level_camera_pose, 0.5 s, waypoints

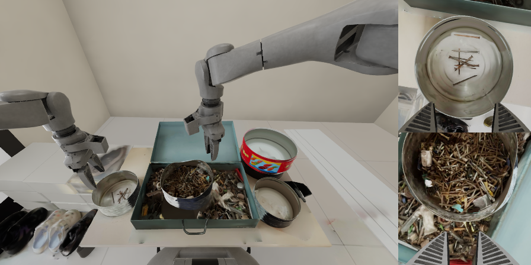R 52 445 438, 6 100 2, -39 0 92, 38. L -422 521 373, 0 100 0, 17 0 -99, 77. Base. Camera 682, 0 60 80, 100 0 0
R513611360506600502461500592038 L395630343500600500517500401077 B500500500

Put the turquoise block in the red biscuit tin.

R498613355506600503453500588038 L395630343500600499517500401078
